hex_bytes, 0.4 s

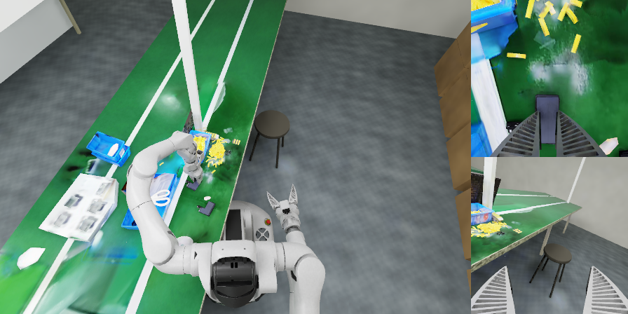R 227 1144 544, -7 34 94, 94 -29 17, 118. L -225 1302 680, 0 100 0, 90 0 -44, 23. Camera 1334, 0 84 55, 100 0 0

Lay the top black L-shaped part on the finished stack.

8008008008008008000347E07F981F8007F47F7CE3
